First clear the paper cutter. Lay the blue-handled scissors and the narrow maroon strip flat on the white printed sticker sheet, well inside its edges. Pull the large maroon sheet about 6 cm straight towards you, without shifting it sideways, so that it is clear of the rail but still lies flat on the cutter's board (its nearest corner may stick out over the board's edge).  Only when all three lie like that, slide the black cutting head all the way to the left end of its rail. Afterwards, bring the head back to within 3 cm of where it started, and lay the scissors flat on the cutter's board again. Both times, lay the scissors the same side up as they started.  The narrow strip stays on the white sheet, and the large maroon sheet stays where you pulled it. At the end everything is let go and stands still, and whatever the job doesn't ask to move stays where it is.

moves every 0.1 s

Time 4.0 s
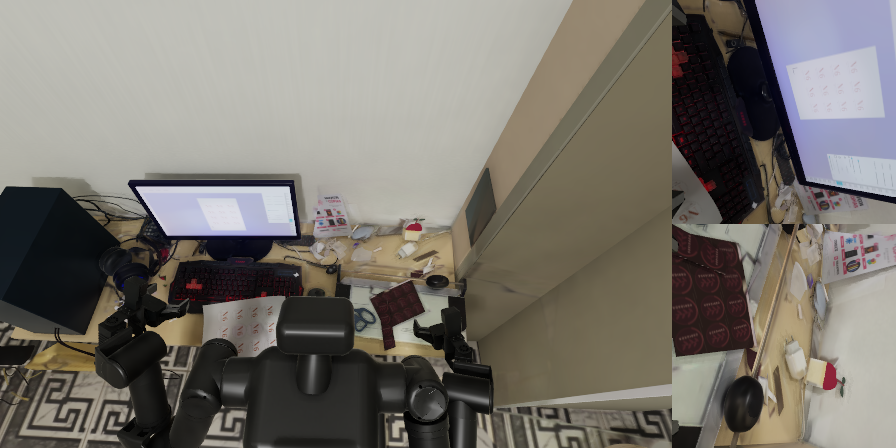C560 R577787334482559578597498524107e565755210 L385755340531558575592502460107e396770245

R497501501e501502501
R489504505499497501500e504506505
R478508511499493503500e509512512
R467510517499489503500e512518518
R458513519497487503500e515521524
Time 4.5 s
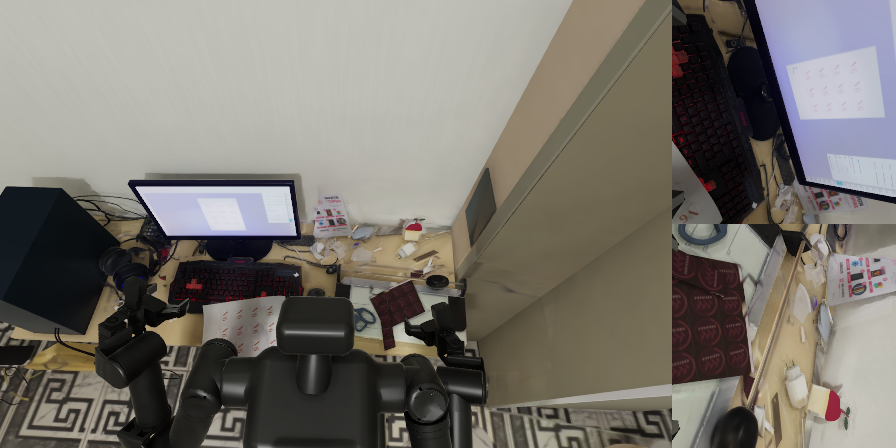C560 R567791337472561574594501534107e568759215 L385755340531558575592502460107e396770245

R449513520497485503500e518523529
R444512519497483502500e519523533
R442513515496481501500e520522536
R444512511496480499500e520520539
R448512507495481497500e520518540
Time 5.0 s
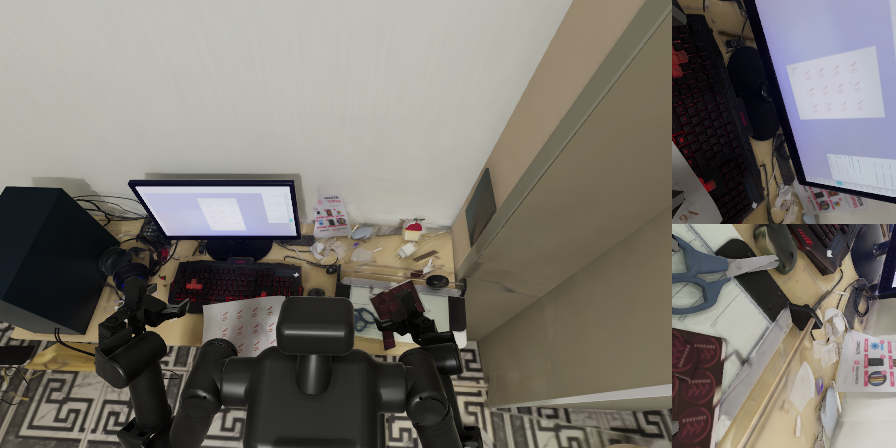C560 R540799342452567557579506560107e577769231 L385755340531558575592502460107e396770245

R453512502495482495500e520514541
R460512499496483493500e520510539
R468512495496484492500e518507536
R477512493496486492500e516504533
R484511494496489492500e515502529
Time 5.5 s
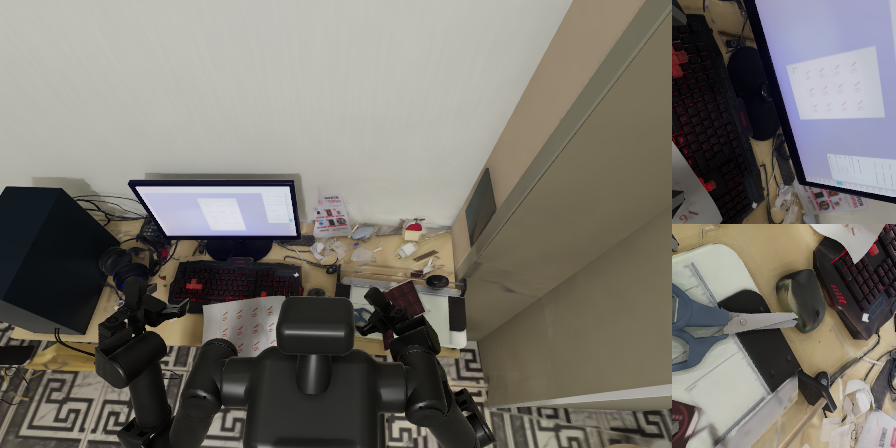C560 R525805340449577539563503578107e584773247 L385755340531558575592502460107e396770245

R490509494497492493500e512501525
R494506496499494494500e509500518
R498504498499496496500e506499511
Re502500506
hold
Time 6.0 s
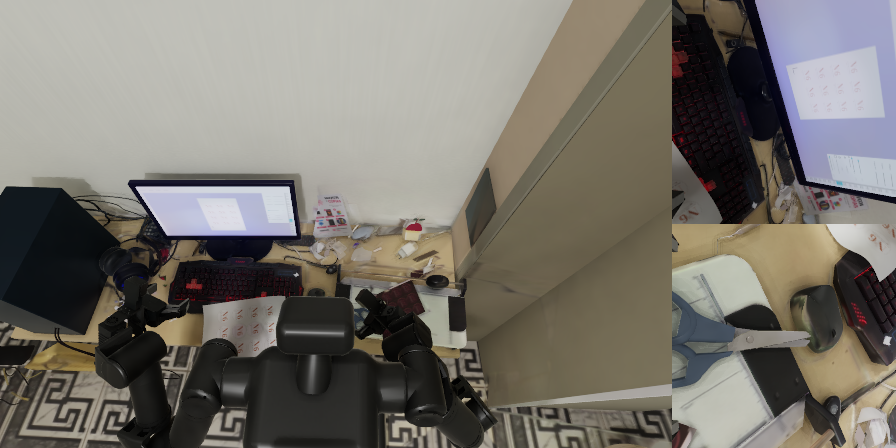C560 R523808337452582532556500583107e587773255 L385755340531558575592502460107e396770245

hold
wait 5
R500509501e497500495
R499525502e494501488
R499531500e493500486
R500520496e496500490
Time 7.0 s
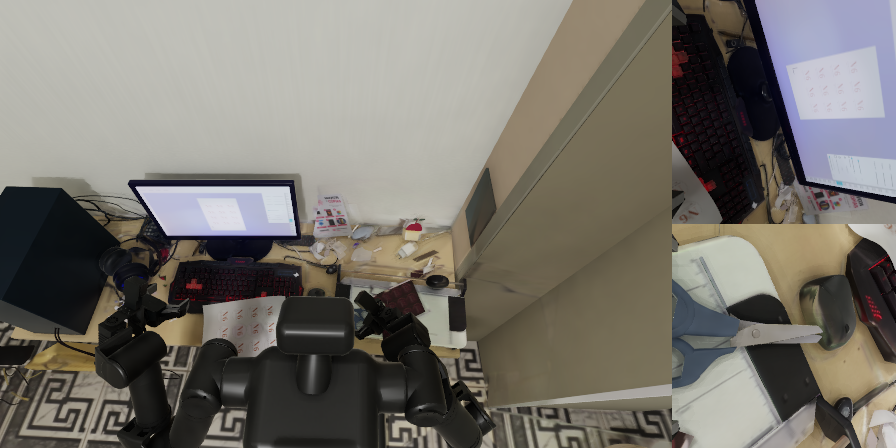C560 R523816339453582532555499583107e586773252 L385755340531558575592502460107e396770245

R500506497
R499501498
R499501498
R499501498
R499501498
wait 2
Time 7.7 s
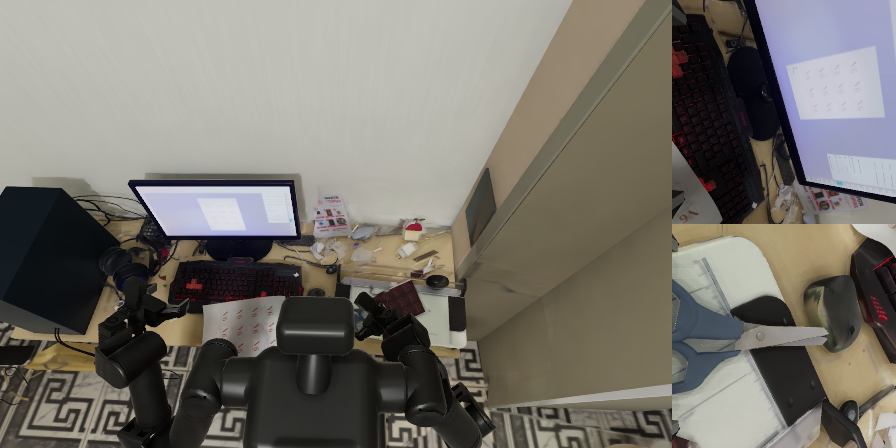C560 R522817338452582532555500583107e586773252 L385755340531558575592502460107e396770245

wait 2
R500500500500501500491
R500500500500501500491
R500500500500500500482
R501500500500500500482
R501500500500500500482
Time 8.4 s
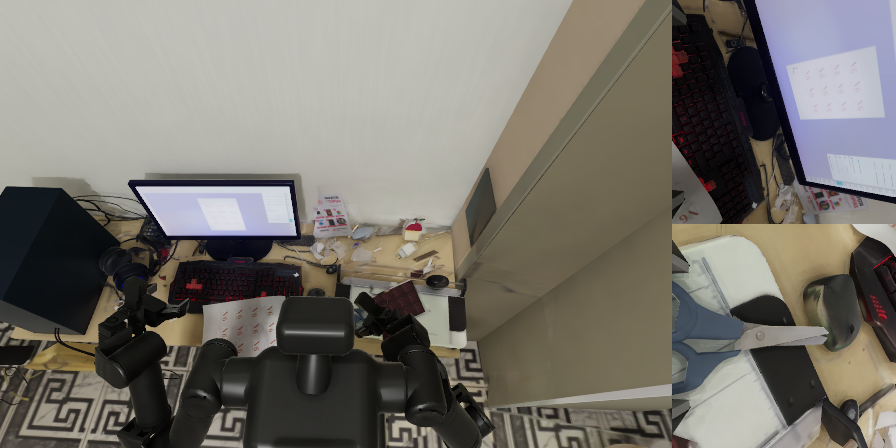C560 R522817338453582532556500583087e585773251 L385755340531558575592502460107e396770245

R500500500500500500482
R500500500500500500482
R500500500500500500491
R500500500500500500491
R500475500500500500491
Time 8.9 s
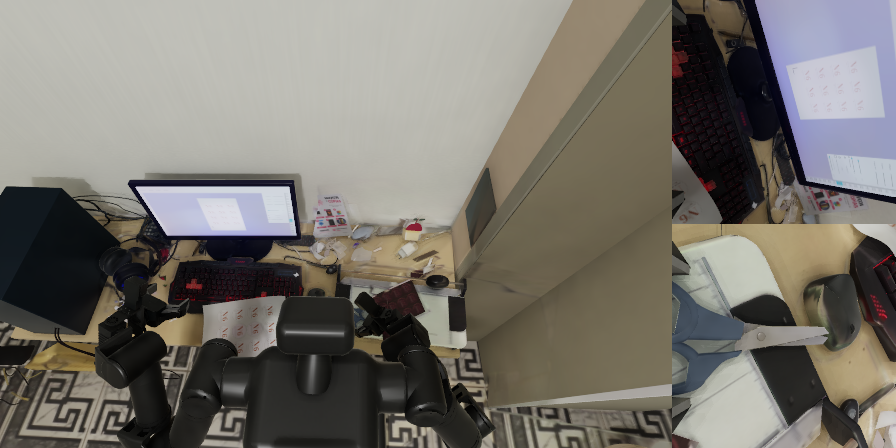C560 R523816337453583531556501583086e586773252 L385755340531558575592502460107e396770245

R500450500
R499456506503499500490
R499480507503499500490
R500496503
R500497502
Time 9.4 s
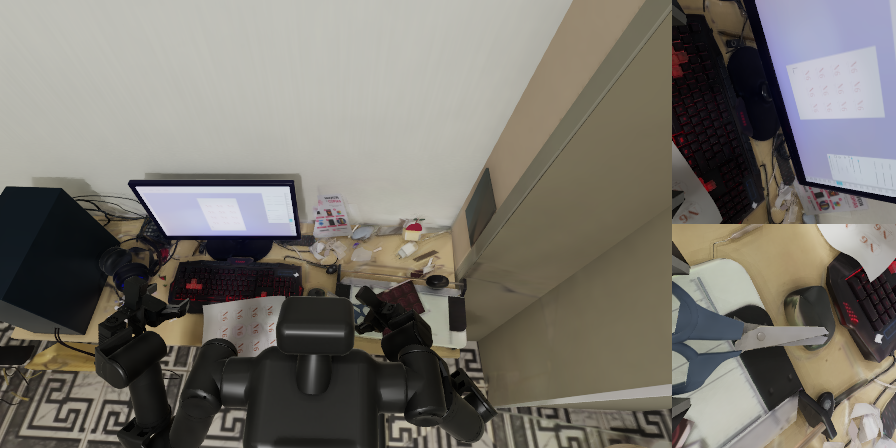C560 R523804338453582531556501583086e589773259 L385755340531558575592502460107e396770245

R500498502
R500498502e497502499
R500498502
R498500501
hold
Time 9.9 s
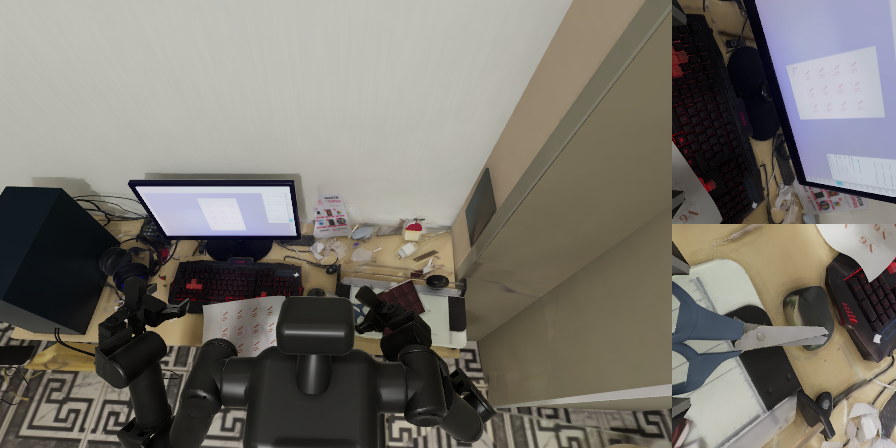C560 R522804338453582531556501583086e588773259 L385755340531558575592502460107e396770245

hold
hold
hold
hold
R497500501e498501500
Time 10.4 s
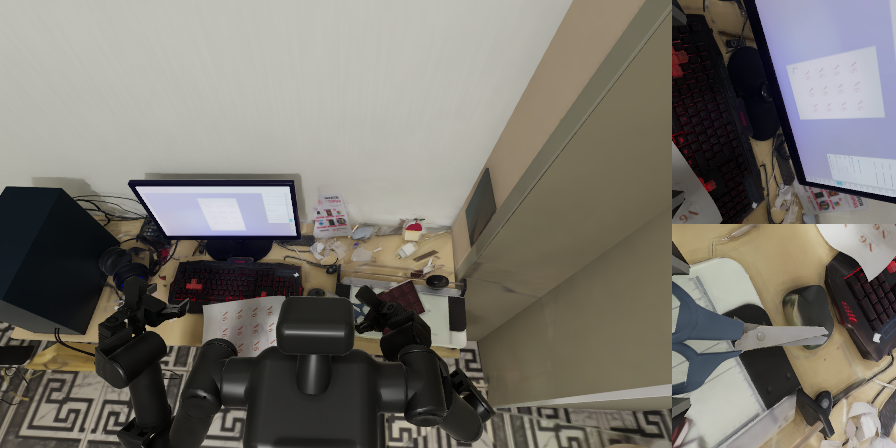C560 R522804338453582532556500583086e587774260 L385755340531558575592502460107e396770245

R488501504501498502490e496504506
R475502507500496504490e493506513
R464502511500495505490e488509523
R451501514501493507490e484511532
R440498514502490507490e482510538
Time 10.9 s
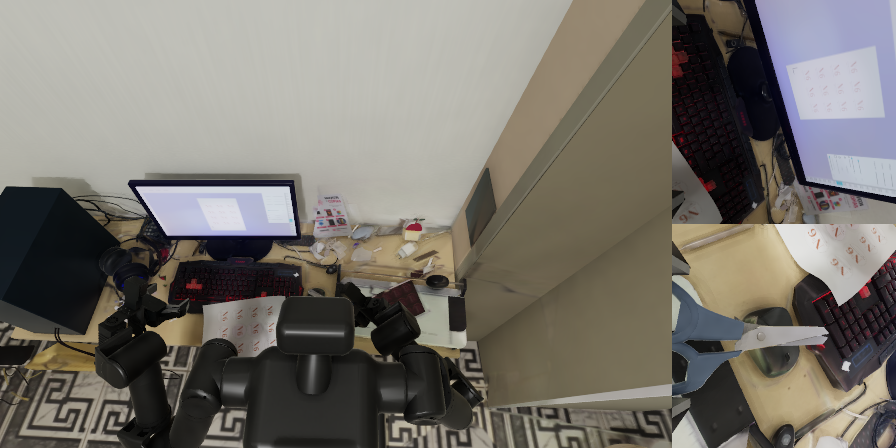C560 R505805342443578527548505588086e582777270 L385755340531558575592502460107e396770245

R433495513502488507490e479508546
R426491510502486507490e476505552
R425488507503485505490e474500557
R424486501504483503490e473494560
R428487495505482501490e472487561
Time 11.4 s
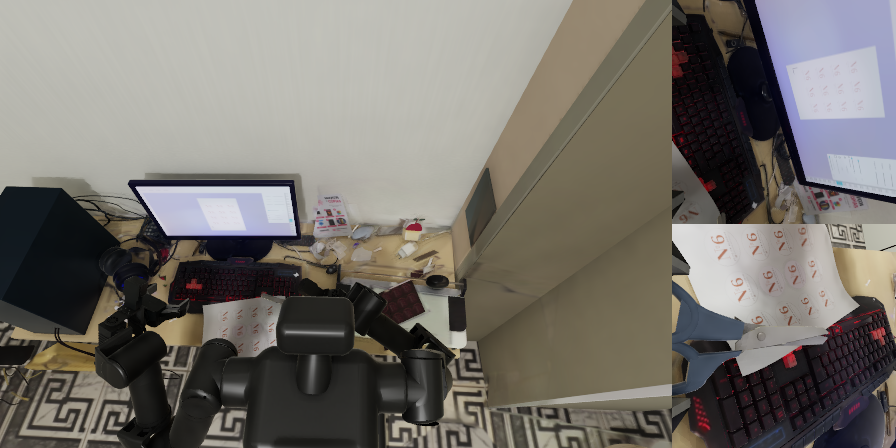C560 R471802342431571514526507596086e570779293 L385755340531558575592502460107e396770245

R436490491505483498490e472481559
R445494488506484495490e472476557
R455498488506485493490e473471552
R466503489506487492490e475468547
R477506493507489491490e478467541
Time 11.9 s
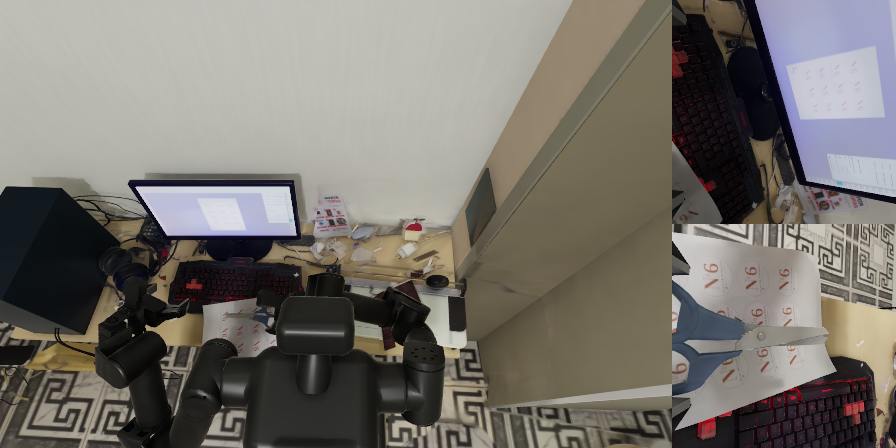C560 R443801333436577500497497600086e554765320 L385755340531558575592502460107e396770245

R486509497507491490490e479467535
R492509500507493490490e481470528
R497508503506495491490e484474522
R499506503505497493490e489480515
R501504504504499496490e494488509
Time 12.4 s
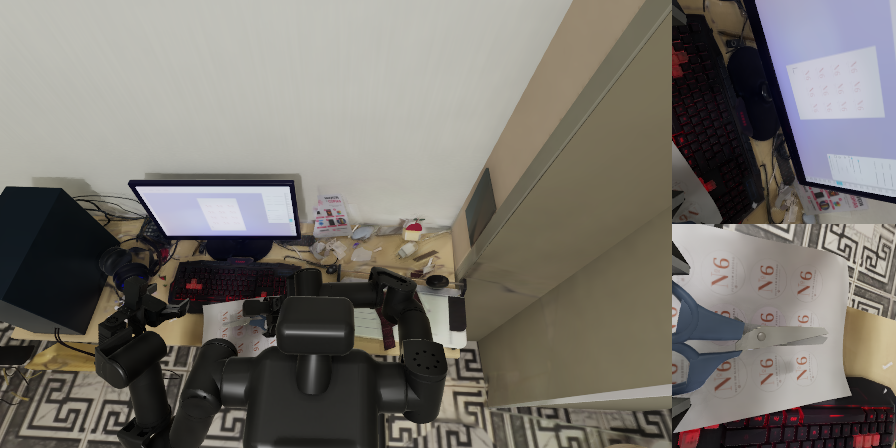C560 R440805333447585503487489598086e546753331 L385755340531558575592502460107e396770245

R501502502e498495504
hold
hold
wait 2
R493514501499500500490e495501499
R482542504499499500490e486505496
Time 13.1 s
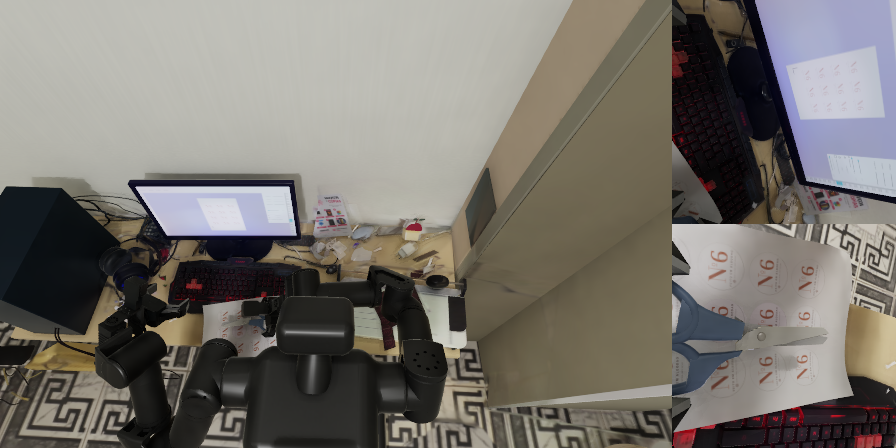C560 R438809334447584503487488598086e545752332 L385755340531558575592502460107e396770245

R482551504500498499490e484507495
R494532499e491505496
R499510496
R499501496
R499501497
R499501497
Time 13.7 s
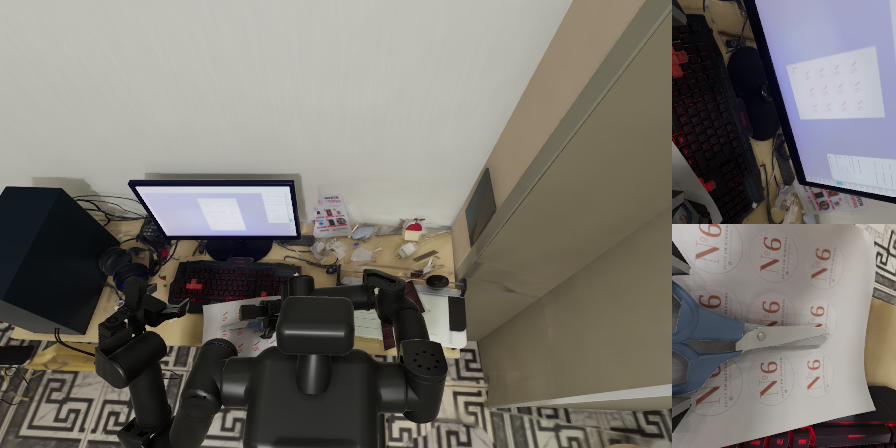C560 R435819335448585503485487598086e542754331 L385755340531558575592502460107e396770245

R499501498
hold
hold
hold
R500500499500500500514
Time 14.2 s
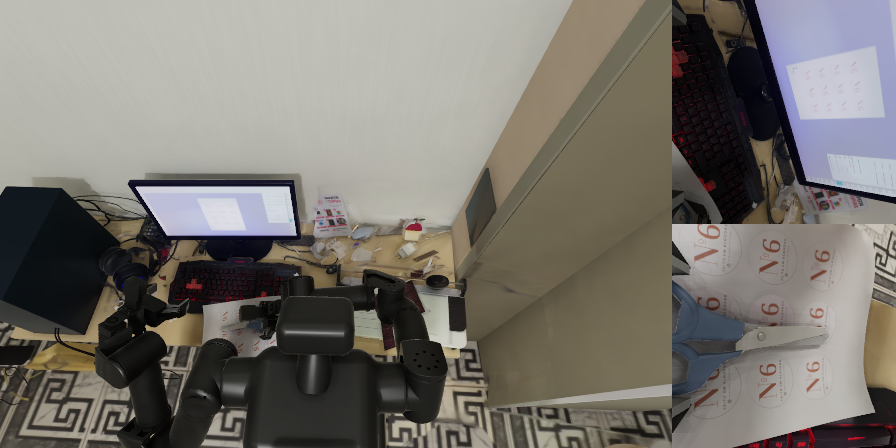C560 R435819335448585503485488598086e541754331 L385755340531558575592502460107e396770245

R500500500500500500514
R500500500500500500512
hold
hold
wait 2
R508477499
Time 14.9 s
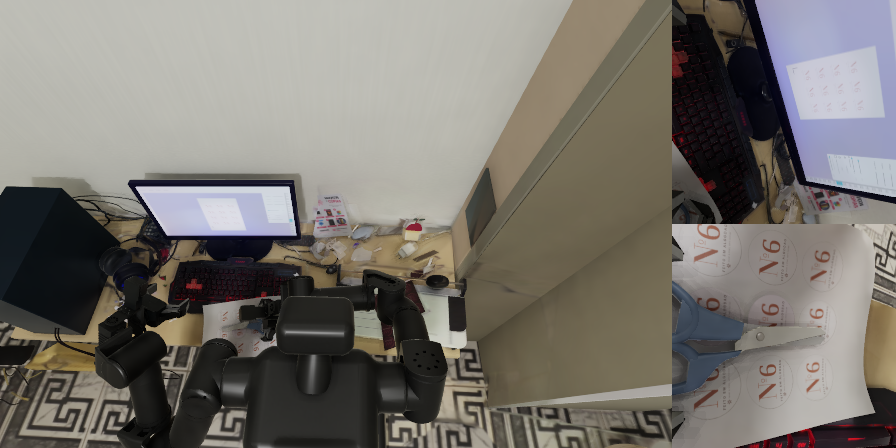C560 R435818334448585502485489598099e542754331 L385755340531558575592502460107e396770245

R517454499
R511463504
R504485507
R502499503
R502499502
R502499502
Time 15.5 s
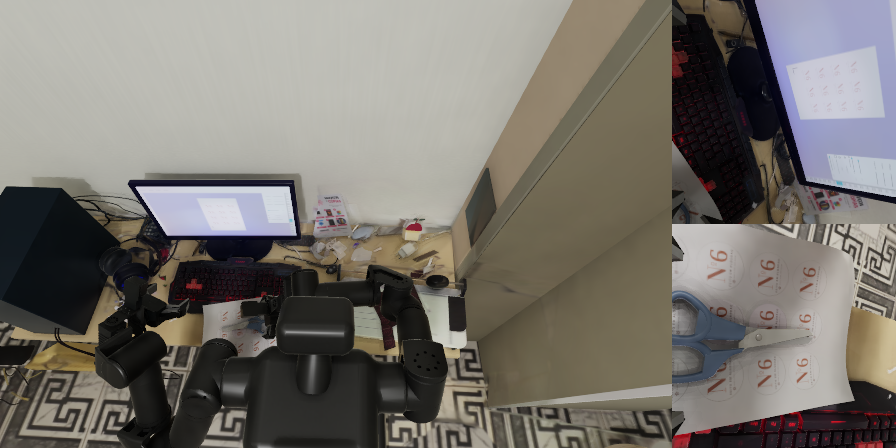C560 R439808334447585502485488598099e545751332 L385755340531558575592502460107e396770245

R501499502
R501499502
R501500502
hold
hold
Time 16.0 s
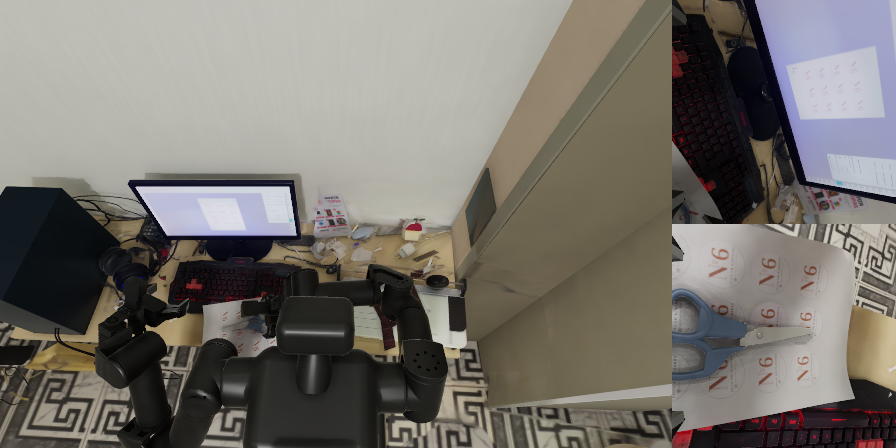C560 R439808334447585502485488598099e545751333 L385755340531558575592502460107e396770245

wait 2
R499499499e501501499
R496495496498501503500e502506496
R491490492496503507500e505513491
R488485488493505511500e507520486
R487481487491508513500e509526480
R489477489490511515500e510531474
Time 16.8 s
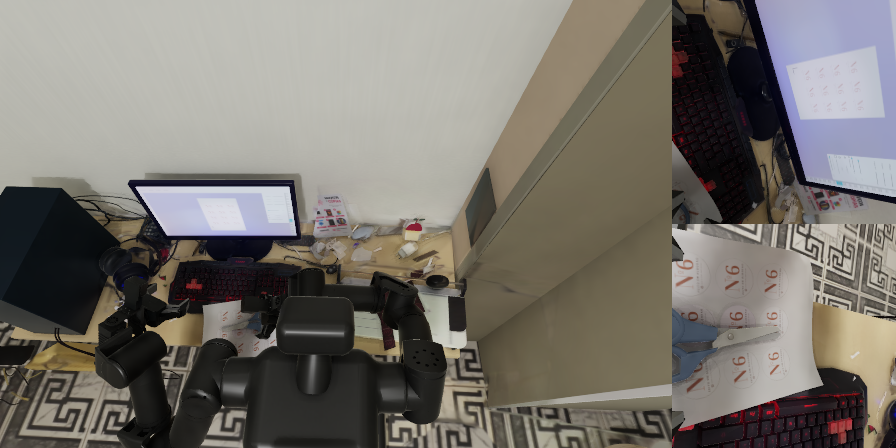C560 R434800332435576501496495600099e548759327 L385755340531558575592502460107e396770245

R493474493489513517500e512534468
R500473500488515518500e514536461
R508475508488519518500e515536455
R519480515488522516500e516534449
R531487519488524514500e517531444
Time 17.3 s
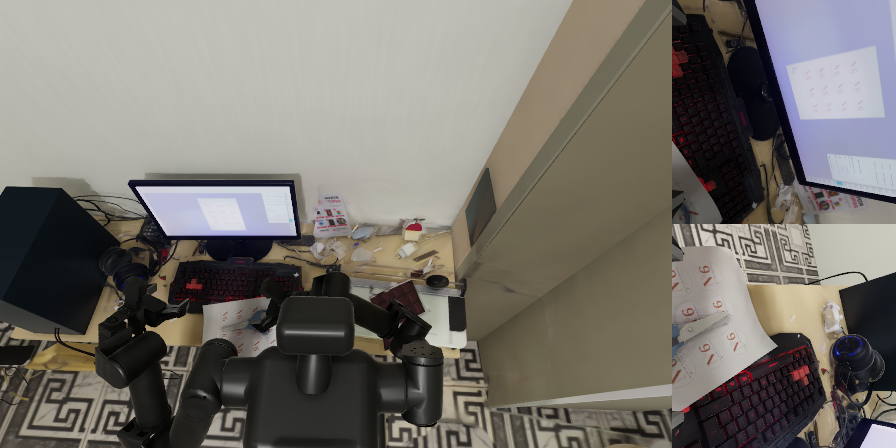C560 R438787337418556513526516595099e556774307 L385755340531558575592502460107e396770245

R544495523488527512500e519528438
R556505522488528509500e520522433
R568515520489529506500e520516429
R577522515490529502500e521509427
R584528506490529498500e520502427
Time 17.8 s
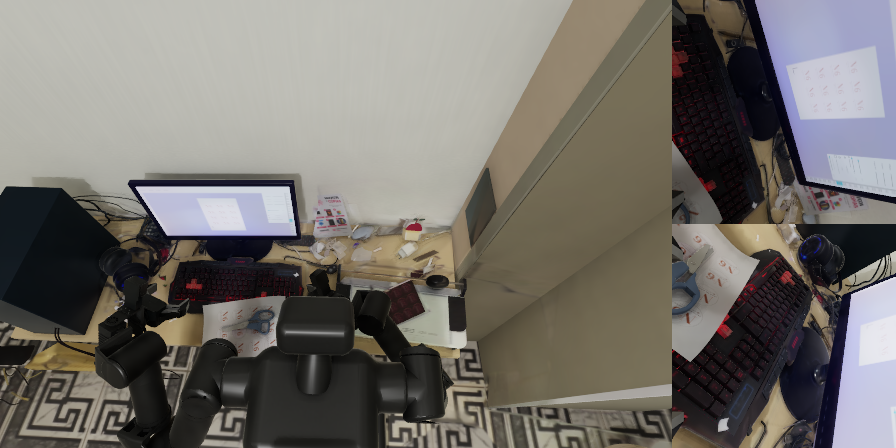C560 R470790350427552545566533568099e567782276 L385755340531558575592502460107e396770245

R588529497491527495500e520494428
R590530488492525492500e520487430
R589528480493523489500e520481434
R584523474493521488500e519476440
R577518470493518487500e517473446
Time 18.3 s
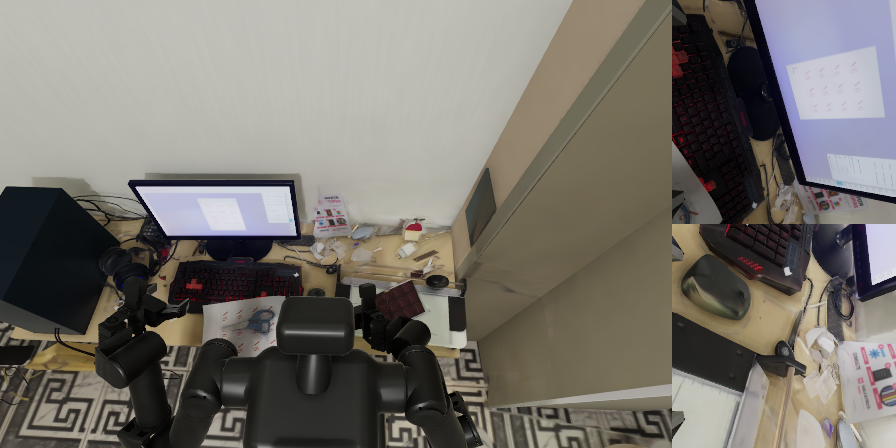C560 R514802346461568562592524531099e578775246 L385755340531558575592502460107e396770245

R570513468494515487500e516471453
R561508468495512487500e515470459
R552504470496509487500e513471465
R542501474497507489500e510474473
R533499479497505491500e508478479
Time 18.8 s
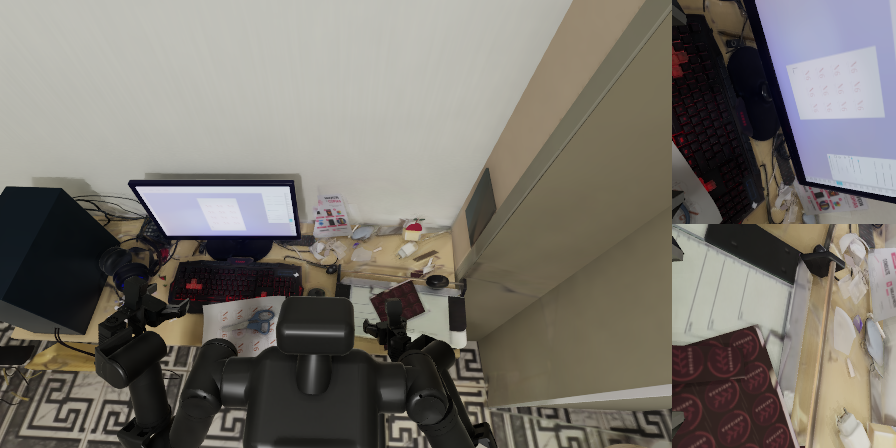C560 R541804334488576564599505513099e585763229 L385755340531558575592502460107e396770245

R523499483497503493500e506484486
R513500489498502496500e504490491
R505501494e502494495
R501501497
R500501498
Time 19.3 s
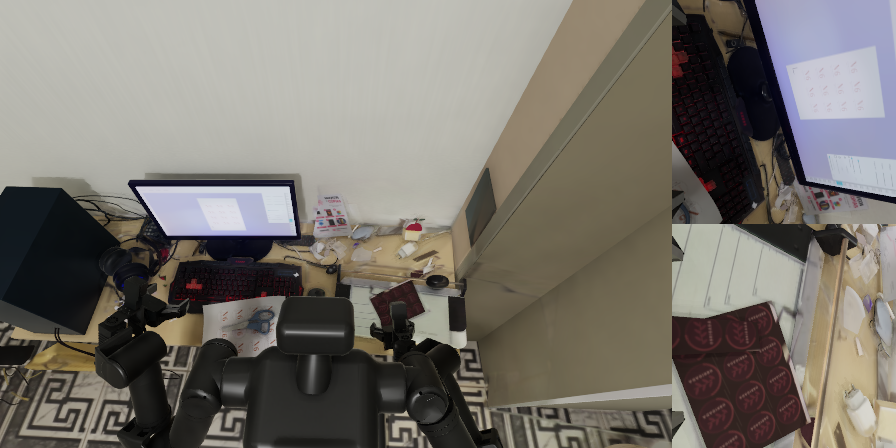C560 R546803331493578563599500511099e586759226 L385755340531558575592502460107e396770245

R500501498
R500501498
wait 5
R499509499500500500491
R499516499500500500491
R498520496499500501482
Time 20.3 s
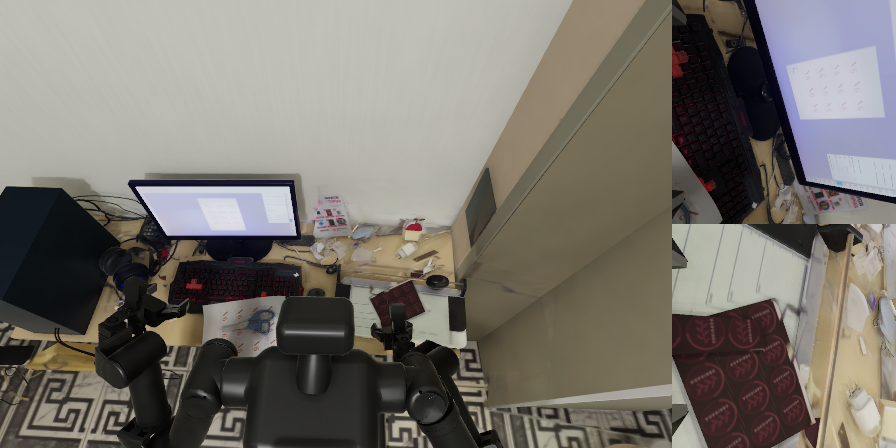C560 R547807331494577563600500510090e587757225 L385755340531558575592502460107e396770245

R498516497499500500482
R498514497499500500482e508495502
R499510499499500501482e509495503
R500509498499499500485
R500507498500500500490
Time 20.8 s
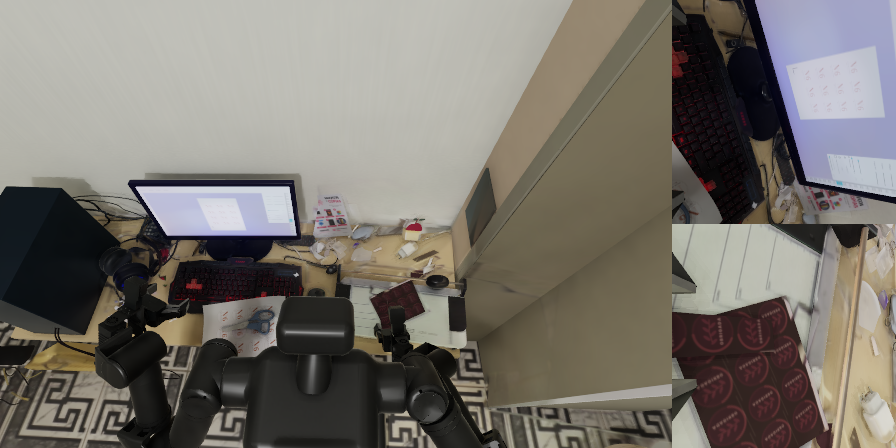C560 R546811331494577563600500510063e590756226 L385755340531558575592502460107e396770245

R499507498
R499508498
R499507499
R499506499
R499503499e505499503
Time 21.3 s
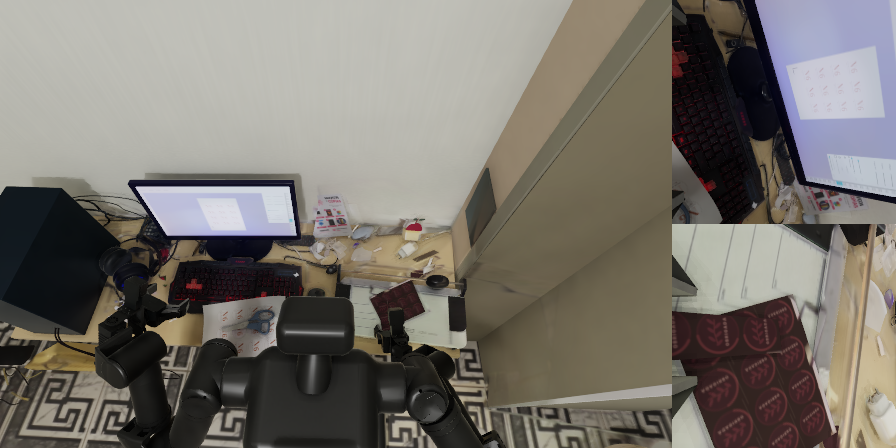C560 R546814331494577563600500510059e590755225 L385755340531558575592502460107e396770245

Re505499503
hold
R500502499
R500502499
hold
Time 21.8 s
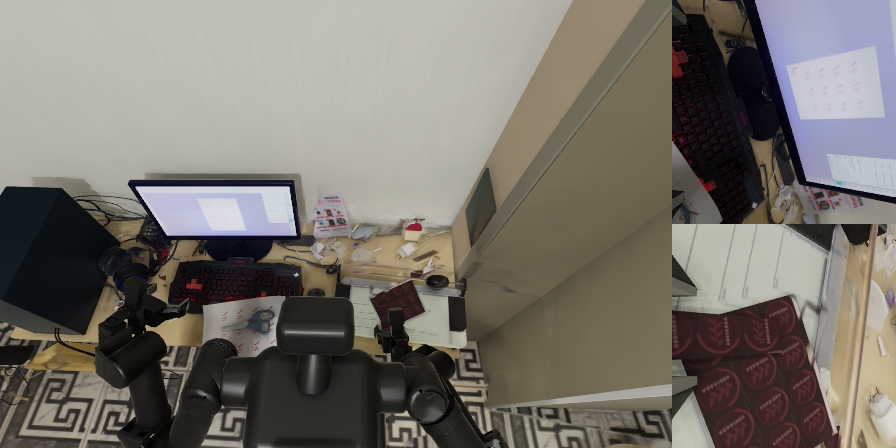C560 R546815330494577563600500510059e591755226 L385755340531558575592502460107e396770245

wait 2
R500500500500500500493
R500500500500500500493
R500500500500500500486
R500500500500500500486
R500500500500500500486
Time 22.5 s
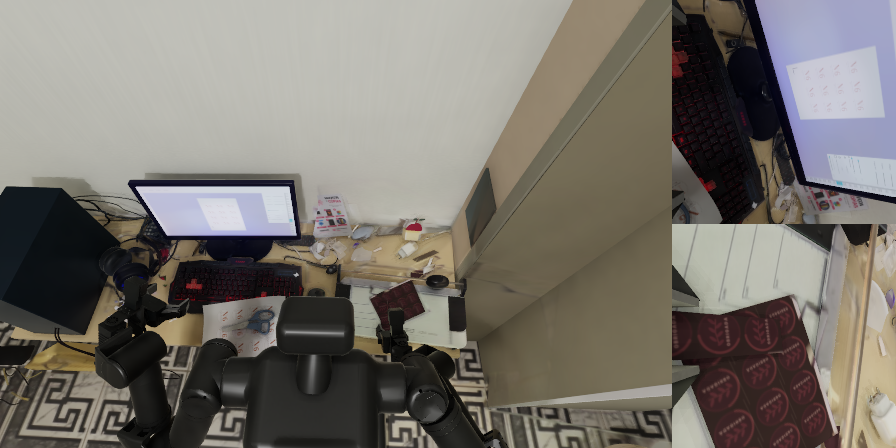C560 R546815330494577563600500510042e591755226 L385755340531558575592502460107e396770245

R500500500500500500486
R500500500500500500486
R500500500500500500486
R500500500500500500493
R500500500500500500493
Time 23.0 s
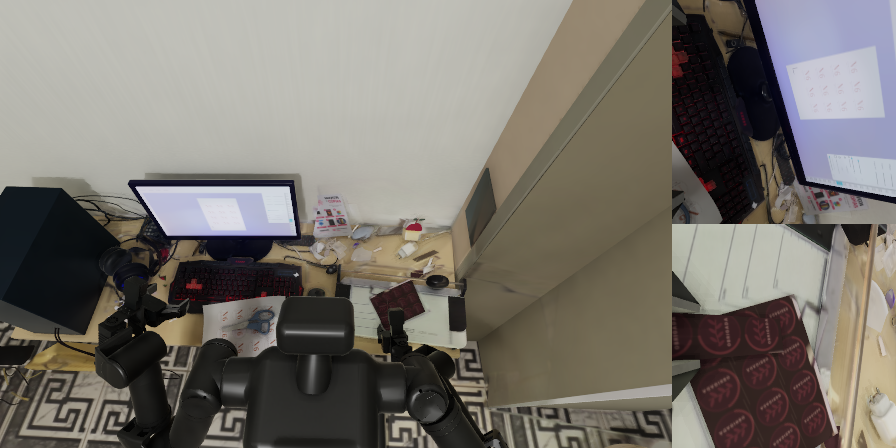C560 R546815330494577563600500510036e591755226 L385755340531558575592502460107e396770245

R500476500500500500493
R500451500
R502460505
R504483508503501499490
R502497503
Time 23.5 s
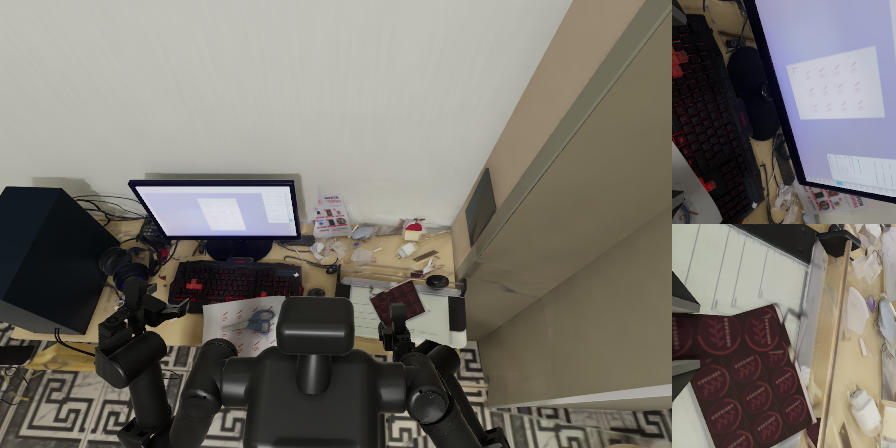C560 R546803329493578562600501510036e590756226 L385755340531558575592502460107e396770245

R501498504
R501498503
R501498503
R501499502
hold
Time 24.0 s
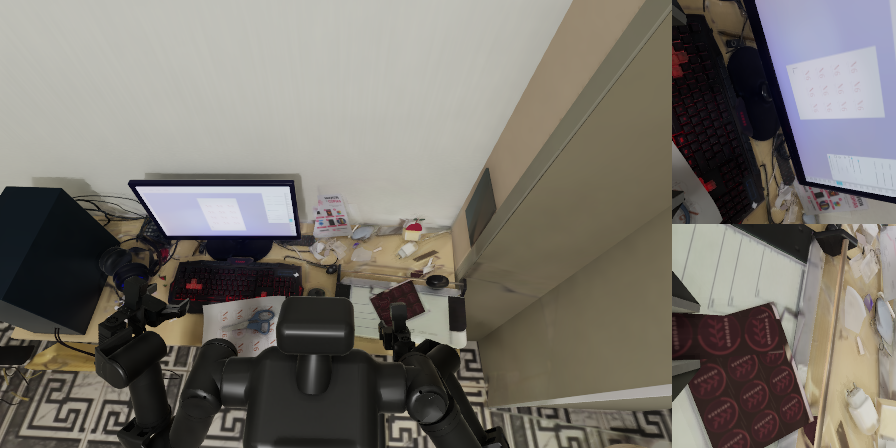C560 R546803330494578562600501509036e590757227 L385755340531558575592502460107e396770245

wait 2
R498500501e500501501
R492500504501499502490e499505504
R483501508501498505490e496510508
R475502513501497508490e493516513
R465501517502496511490e491521518
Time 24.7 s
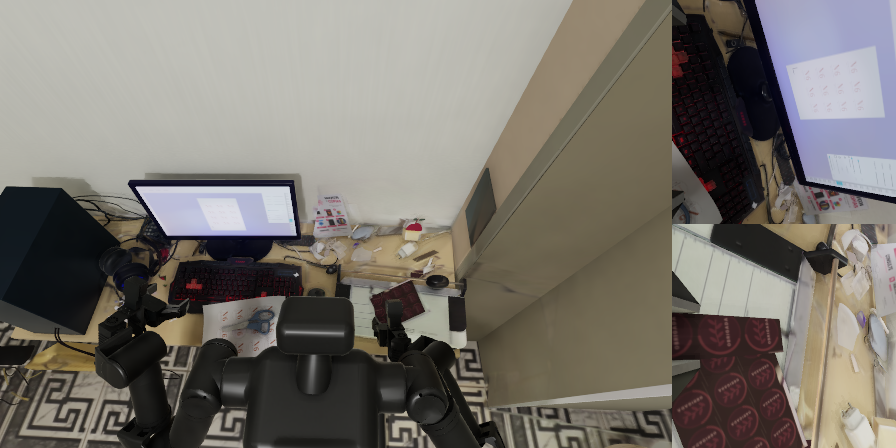C560 R539803334486576563599508513036e588761231 L385755340531558575592502460107e396770245

R456498521503494513490e488524523
R447494524503492515490e486528529
R438490526504490515490e485529536
R430484526505488516490e484529542
R422478523505486516490e482527547
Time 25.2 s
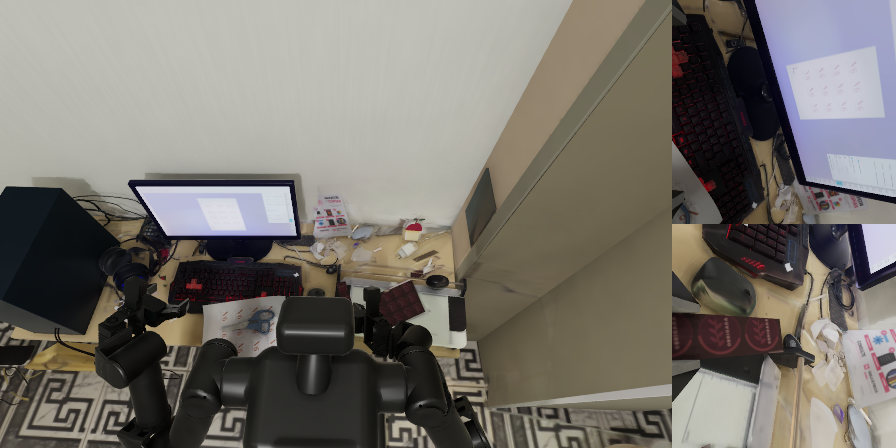C560 R512800343460567562591530527036e581773244 L385755340531558575592502460107e396770245

R417472519506483516490e481524553
R412467513507480515490e480520558
R412465506507477512490e479515563
R412464497508475509490e479509567
R414465487509474507490e479502569
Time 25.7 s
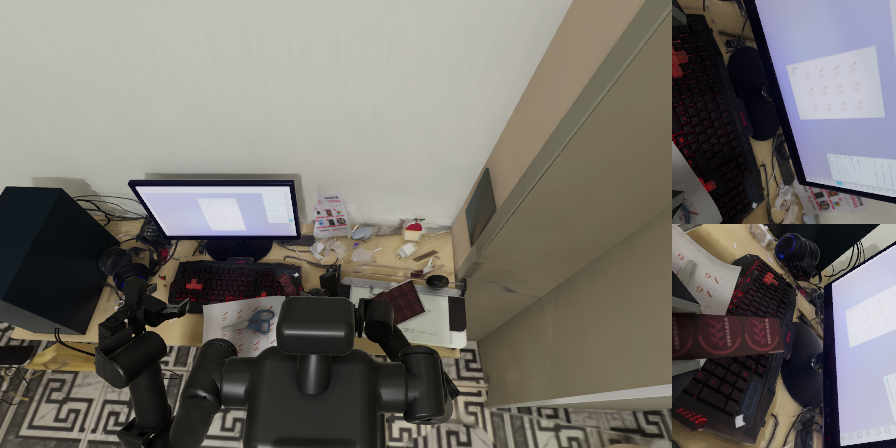C560 R465783345423547543563545563036e569782276 L385755340531558575592502460107e396770245

R419469476509473504490e479495568
R427477468509472500490e478489567
R436486464510472497490e479482566
R447498461511473493490e480476562
R459508462511475491490e481472557
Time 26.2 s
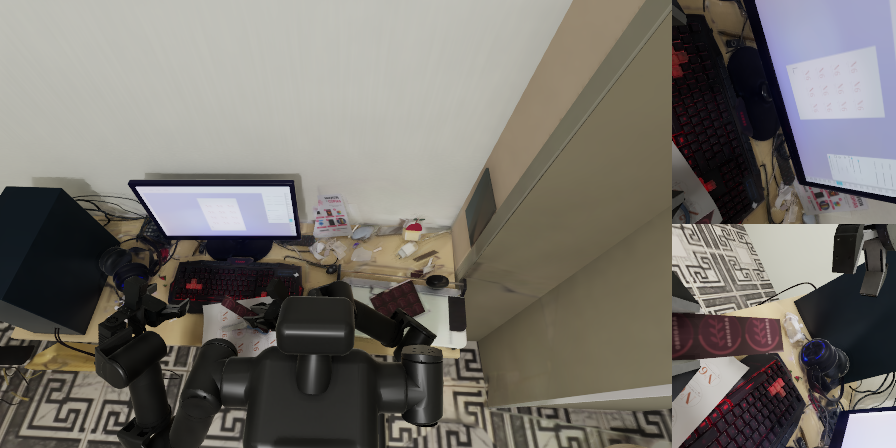C560 R435776328411544513530535589036e558776304 L385755340531558575592502460107e396770245

R471518465511477489490e482469552
R482526471511480486490e484466546
R491532478511482485490e484465542
R499535486511484485490e486465536
R506536495511487485490e488467530
